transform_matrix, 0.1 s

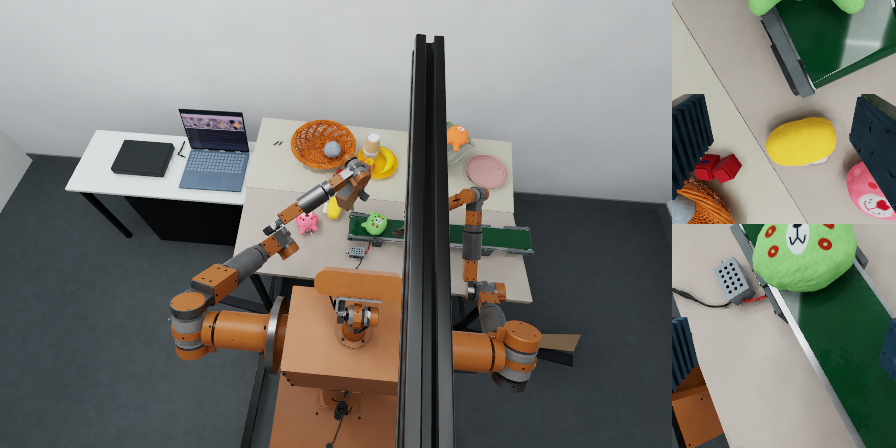R 493 -169 173, 7 53 -84, 86 -46 -23, 87. L 586 4 174, 15 -12 -98, -86 47 -19, 65. Camera -183 29 1353, 49 3 -87, 8 -100 1
right matrix: 0.512 0.856 0.069 0.493 0.706 -0.465 0.535 -0.169 0.490 -0.225 -0.842 0.173; gripper: 0.087
left matrix: -0.488 -0.860 0.149 0.586 -0.873 0.474 -0.117 0.004 0.030 -0.187 -0.982 0.174; gripper: 0.065

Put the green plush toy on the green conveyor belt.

right matrix: 0.512 0.856 0.065 0.492 0.708 -0.464 0.533 -0.170 0.486 -0.227 -0.844 0.184; gripper: 0.088
left matrix: -0.487 -0.861 0.149 0.588 -0.873 0.474 -0.117 0.005 0.030 -0.187 -0.982 0.185; gripper: 0.088
